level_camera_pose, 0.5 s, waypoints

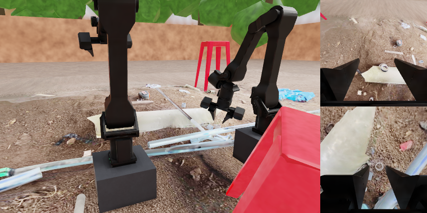R 273 309 910, -3 91 41, 88 22 -42, 38. L -219 9 840, -28 66 70, 92 -2 40, 86. Camera 372, 0 26 97, 100 0 0
R568577477497591541588522458038 L445502460472566570592498540086

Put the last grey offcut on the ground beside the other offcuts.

R556556491487592536599514499038 L454514481475577559568471567070
